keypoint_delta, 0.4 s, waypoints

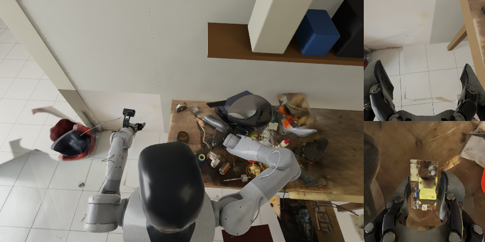R 371 1209 556, 29 88 38, 80 0 -60, 41. L -272 1091 656, 13 58 81, 99 -2 -14, 108. Camera 1243, 1 85 52, 100 -1 0

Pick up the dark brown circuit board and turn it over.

R482381474505503478439508527 L503497498500499496510501500
